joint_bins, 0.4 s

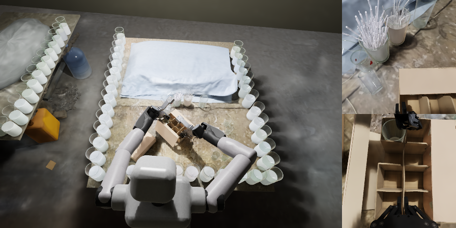R joints 80 45 -109 -88 82 35 1, 502 -128 56, 33 34 -88, 72 -69 0, 5. L joints -59 -1 51 -33 -22 43 -26, 650 -20 56, 41 -40 -82, -70 -72 0, 5. Camera -105 -32 1320, 52 -1 -85, 3 -100 2

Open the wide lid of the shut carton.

128 128 128 128 127 128 128 77 126 131 138 126 115 126 133 78
